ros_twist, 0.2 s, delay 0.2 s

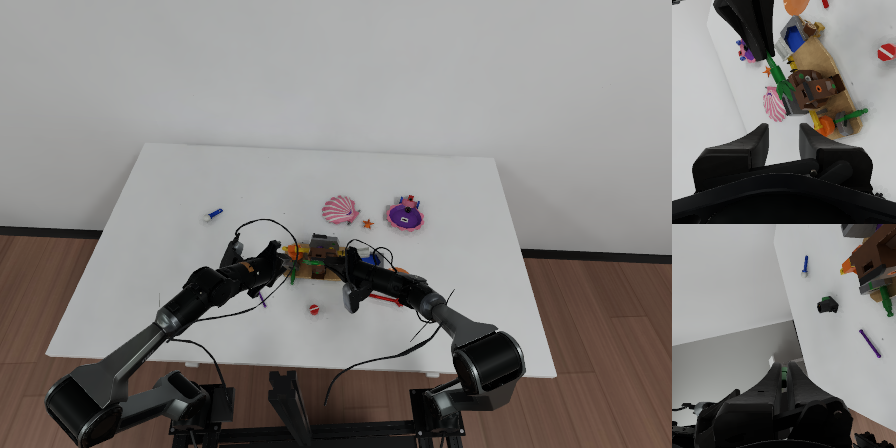R 297 -23 230, 45 86 -26, -25 -16 -96, 4. L 270 88 273, 59 -49 -64, -50 40 -77, 25. Camera -156 -22 1053, 57 -2 -82, 1 -100 3

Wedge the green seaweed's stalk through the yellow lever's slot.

right_twist: {linear: {x: 0.000, y: 0.000, z: 0.000}, angular: {x: 0.00, y: 0.00, z: 0.00}}
right_gripper: {position: 0.000}
left_twist: {linear: {x: 0.033, y: -0.082, z: -0.047}, angular: {x: -0.27, y: 0.40, z: 0.28}}
left_gripper: {position: 0.025}
